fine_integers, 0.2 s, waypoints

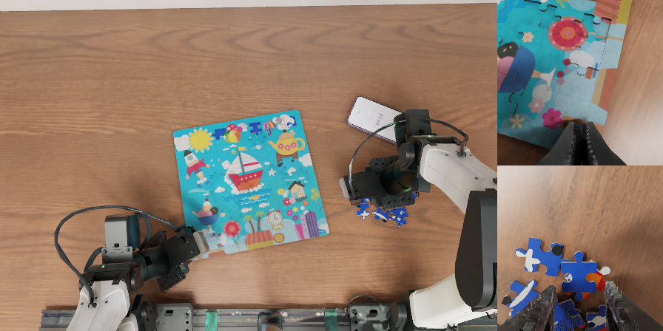R 261 -224 25, 0 17 -99, 98 20 3, 35. L 138 157 20, 28 -59 -75, -90 -43 1, 0. Camera 27 30 890, 33 1 -95, 0 -100 -2
26128,-22379,2542,-19117,-23441,-2000,3541,13802,15688,2018,22292,-14001,8324,0

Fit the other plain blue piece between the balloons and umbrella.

25828,-22297,2904,-19030,-23454,-2346,3600,12989,16298,1059,22718,-14095,7701,0
